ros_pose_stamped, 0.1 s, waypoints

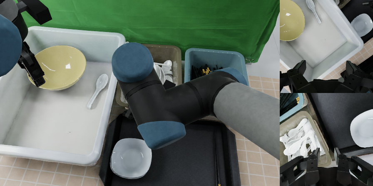R 389 51 184, 30 -2 -95, -88 37 -29, 32. L 334 303 351, 0 -2 -100, -64 -77 1, 85. Camera 4 -2 792, 57 8 -82, 14 -99 0
right_pose: {position: {x: 0.3893, y: 0.0511, z: 0.1842}, orientation: {x: -0.555, y: 0.817, z: -0.094, w: 0.123}}
right_gripper: {position: 0.0324}
left_pose: {position: {x: 0.3336, y: 0.3027, z: 0.3512}, orientation: {x: 0.941, y: -0.338, z: 0.001, w: 0.008}}
left_gripper: {position: 0.0849}

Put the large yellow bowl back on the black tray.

right_pose: {position: {x: 0.4283, y: 0.1652, z: 0.1930}, orientation: {x: -0.719, y: 0.663, z: -0.115, w: 0.176}}
right_gripper: {position: 0.0323}
left_pose: {position: {x: 0.3335, y: 0.3027, z: 0.3511}, orientation: {x: 0.941, y: -0.338, z: 0.001, w: 0.008}}
